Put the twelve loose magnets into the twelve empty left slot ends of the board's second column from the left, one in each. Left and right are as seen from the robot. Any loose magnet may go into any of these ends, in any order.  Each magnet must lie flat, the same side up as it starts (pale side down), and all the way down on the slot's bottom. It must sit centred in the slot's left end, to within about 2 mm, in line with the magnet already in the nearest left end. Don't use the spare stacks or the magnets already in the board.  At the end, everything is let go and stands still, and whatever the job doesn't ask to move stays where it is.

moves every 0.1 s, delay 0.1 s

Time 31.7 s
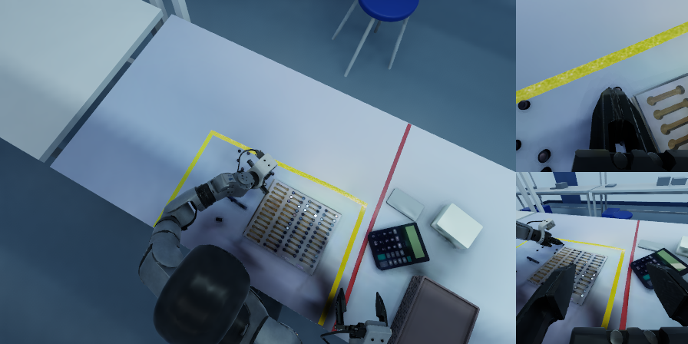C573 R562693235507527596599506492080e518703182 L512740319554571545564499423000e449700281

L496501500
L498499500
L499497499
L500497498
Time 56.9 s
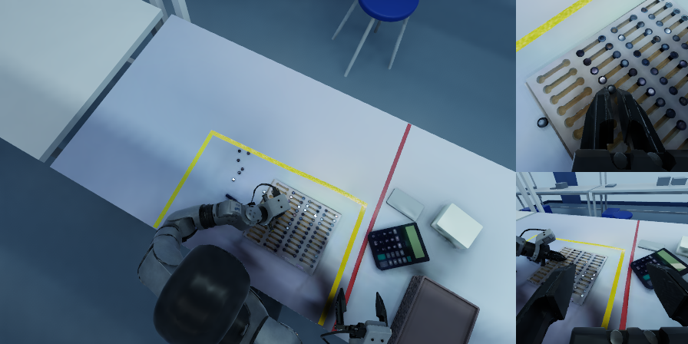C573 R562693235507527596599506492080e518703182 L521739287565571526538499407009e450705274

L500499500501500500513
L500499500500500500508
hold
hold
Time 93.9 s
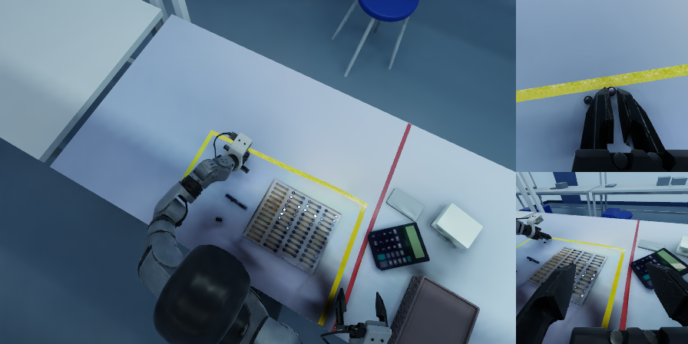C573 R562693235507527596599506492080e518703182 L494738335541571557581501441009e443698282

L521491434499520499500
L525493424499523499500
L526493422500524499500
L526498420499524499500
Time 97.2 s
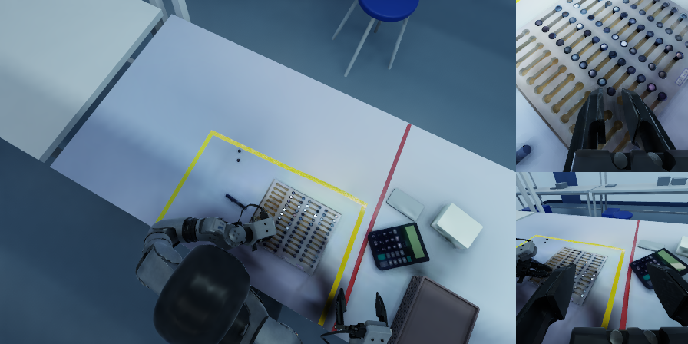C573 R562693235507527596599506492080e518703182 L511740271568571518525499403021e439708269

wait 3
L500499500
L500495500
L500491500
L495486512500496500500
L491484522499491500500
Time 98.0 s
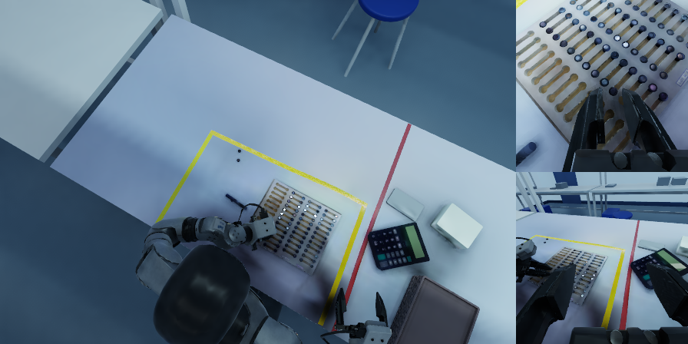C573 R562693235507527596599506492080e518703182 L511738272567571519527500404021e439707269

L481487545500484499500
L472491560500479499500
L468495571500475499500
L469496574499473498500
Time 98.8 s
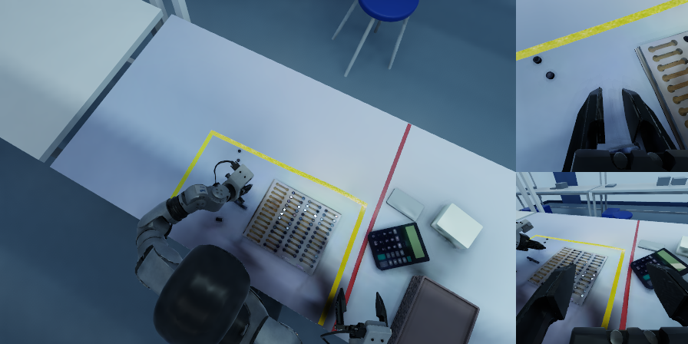C573 R562693235507527596599506492080e518703182 L494736312550572548570499429021e433702273

L475503552501482499500
L481502539502486500500
L489502524501492500500
L493501516502494500500
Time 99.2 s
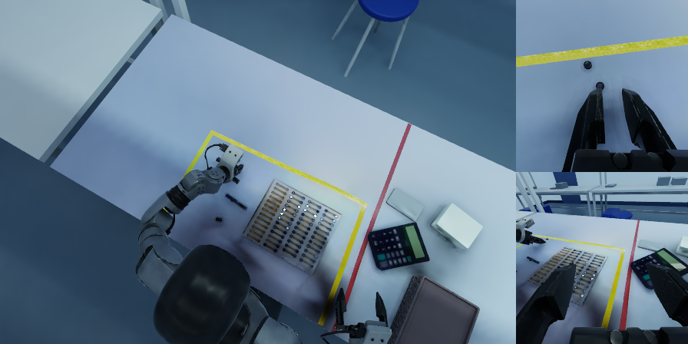C573 R562693235507527596599506492080e518703182 L487739327539572557583499444021e435701276

L496501510502497499500
L499501507
L499501505
L498501504
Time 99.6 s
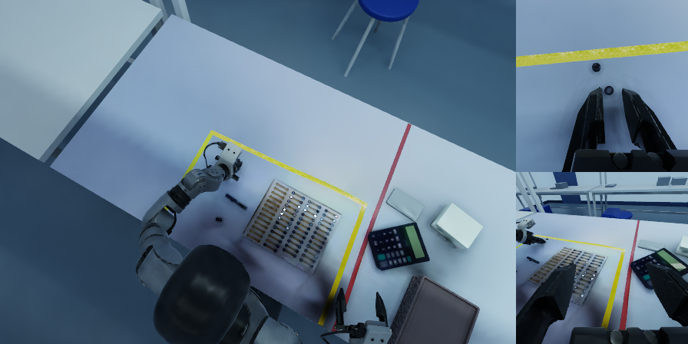C573 R562693235507527596599506492080e518703182 L486740329538572558584499447021e436701276

L498500504
L499500504
L499499504
L499498504
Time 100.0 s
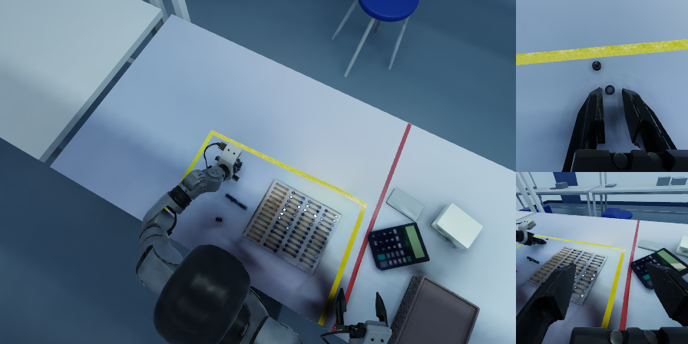C573 R562693235507527596599506492080e518703182 L486741329538571559585499447021e436701276

L498498503
L498498503
L498498503
L498498503
L498498502
L498498502
L499498502
hold
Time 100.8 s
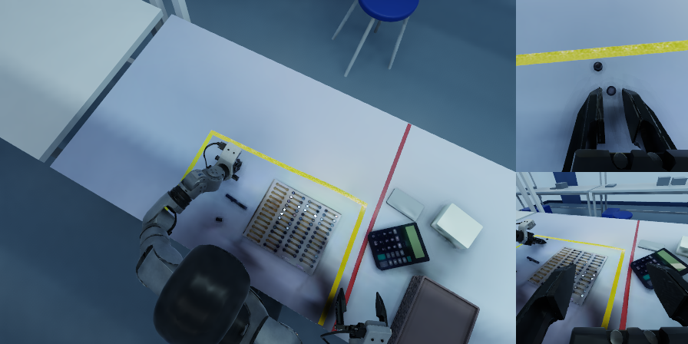C573 R562693235507527596599506492080e518703182 L486741329538571559585499447021e436701276

hold
hold
L501499501500500500485
L501499500500500500485
L500500500500500500494
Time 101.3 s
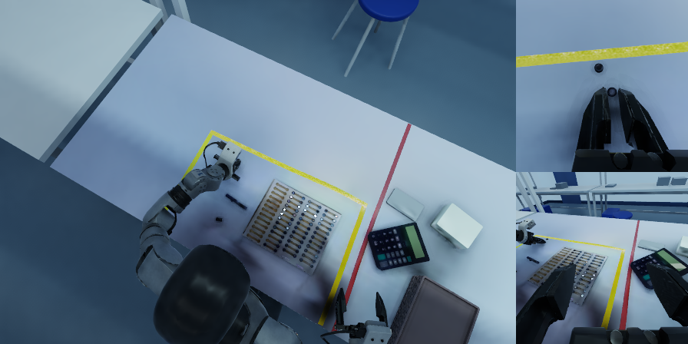C573 R562693235507527596599506492080e518703182 L486741330538571559585499447011e436701276

hold
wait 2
L500496499
L500492499
L505488488500505500500
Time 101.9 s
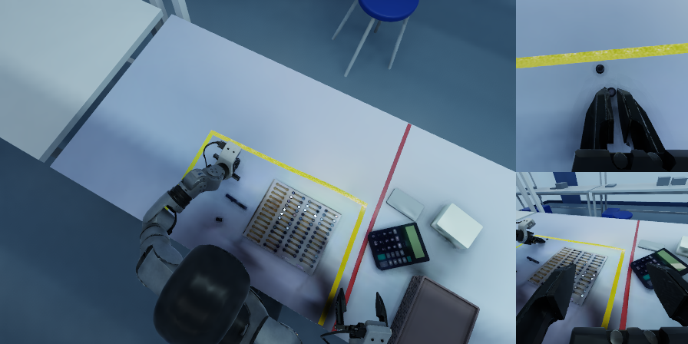C573 R562693235507527596599506492080e518703182 L485740330537571560585500447009e436701276

L511486476499509499500
L521488454499517499500
L527491437499523499500
L532494427500526500500
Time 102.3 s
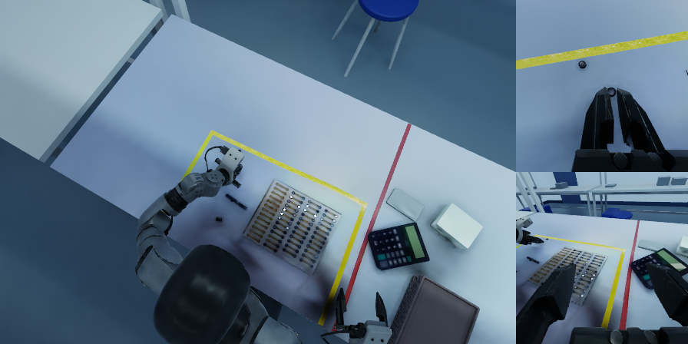C573 R562693235507527596599506492080e518703182 L489736321544571555578500437009e433701274

L533496423500527500500
L533499422499528500500
L532501420498528500500
L530504422498527500500
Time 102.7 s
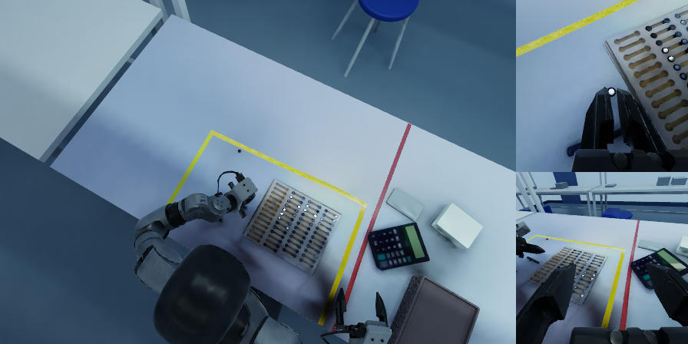C573 R562693235507527596599506492080e518703182 L499734296559571538554500416009e432703271

L528506425499526500500
L521506442500520500500
L515506455500515501500
L509507470500510501500
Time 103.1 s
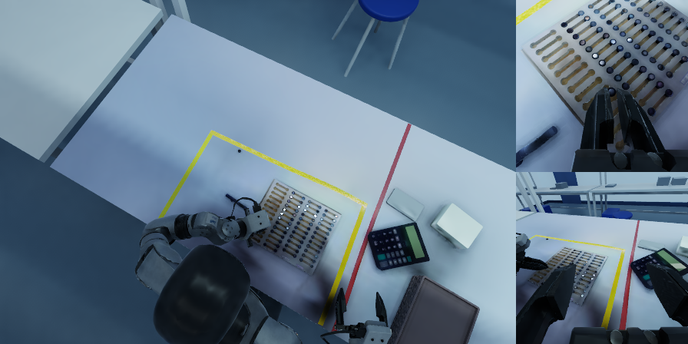C573 R562693235507527596599506492080e518703182 L508736274568571520529499404009e436706269

L506506479500507501500
L503506487499504500500
L502507492
L502507494
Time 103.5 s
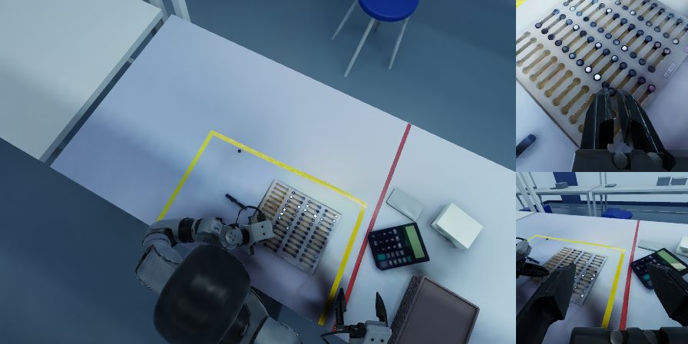C573 R562693235507527596599506492080e518703182 L509737269569571516522500403009e438707268

L500507495
L500506494
L500505494
L500504494
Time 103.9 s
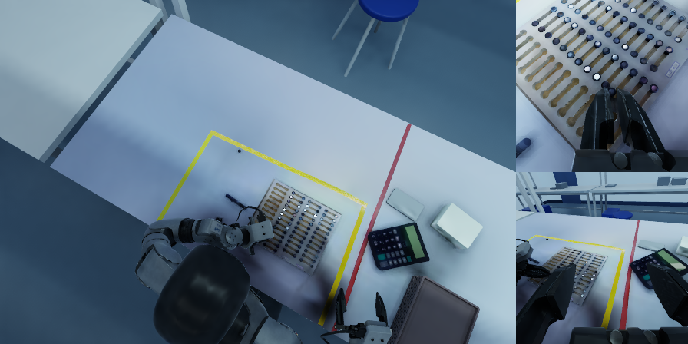C573 R562693235507527596599506492080e518703182 L510739269569571516522500403009e437707268

L500503494
L500503494
L500503494
L500502494
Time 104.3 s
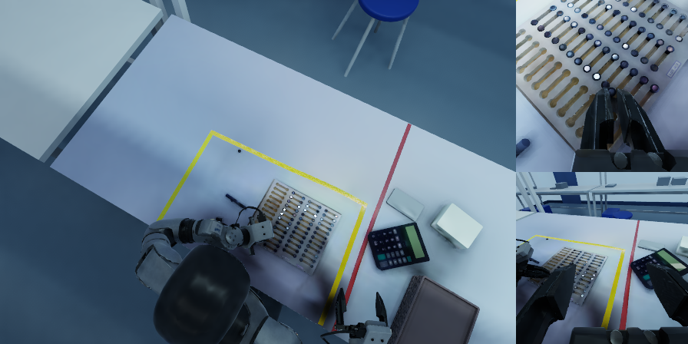C573 R562693235507527596599506492080e518703182 L510739269569571516522500402009e437707268

L500502496
L499502496
L499501497
L499501498
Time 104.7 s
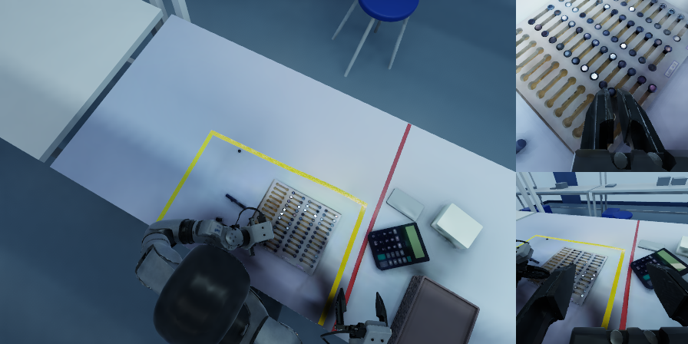C573 R562693235507527596599506492080e518703182 L510739268569571515522499402009e437707268

L499501498
L499501498
hold
hold
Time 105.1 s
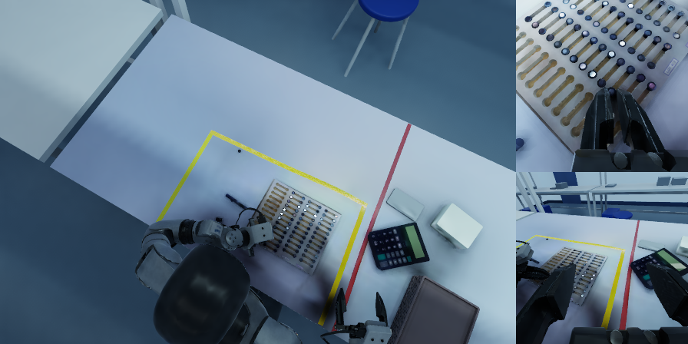C573 R562693235507527596599506492080e518703182 L509740267569571515522499402009e437707268

hold
hold
L501498500
hold
L501499500
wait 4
L501499500500500500513
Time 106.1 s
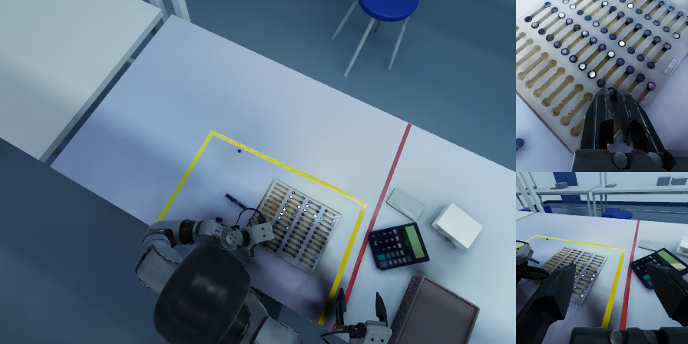C573 R562693235507527596599506492080e518703182 L509740267568571515522499402009e437708268

L501499500500500500513
L500500500500500500508
hold
hold
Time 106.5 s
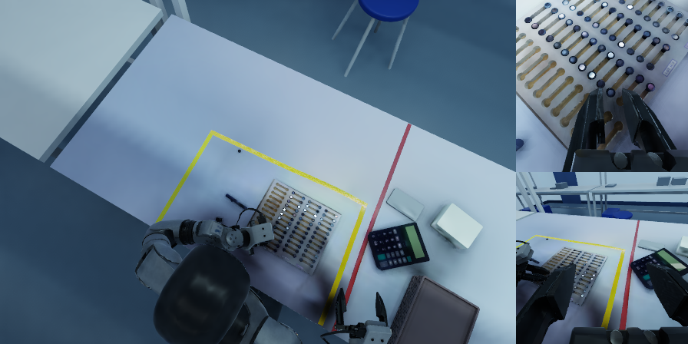C573 R562693235507527596599506492080e518703182 L510740267569571515522499402021e438708268

hold
L500499501
hold
L500495500
L500492500
L496488511500496500500
L492487522500492500500
L485489544500485500500
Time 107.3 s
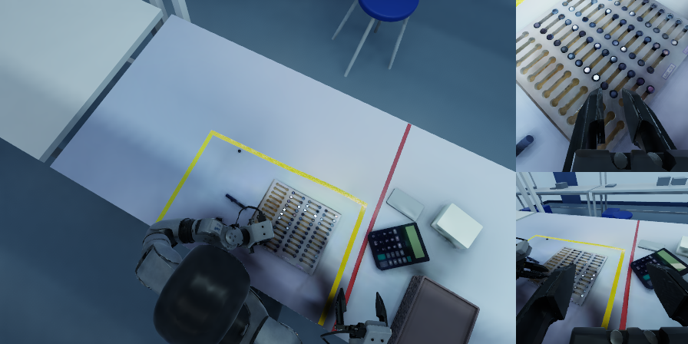C573 R562693235507527596599506492080e518703182 L509737270568571517524499403021e438707268

L478493561500480500500
L475497572499476500500
L475498575499475499500
L474500577499475499500
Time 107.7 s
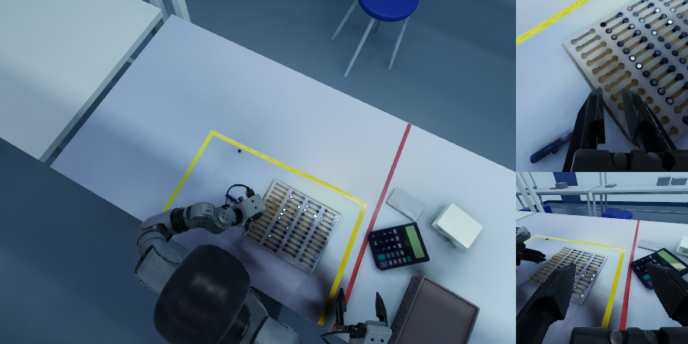C573 R562693235507527596599506492080e518703182 L502734289562571532546500411021e434704271

L473499579500475499500
L472501580500474500500
L471503580500474500500
L471504574501476501500
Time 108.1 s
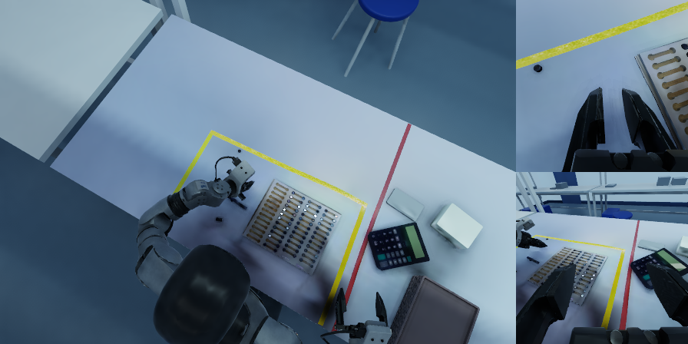C573 R562693235507527596599506492080e518703182 L495735315552571547569498428021e434701275

L473505565501479500500
L479506547501484500500
L483505535501488501500
L490504521501493501500
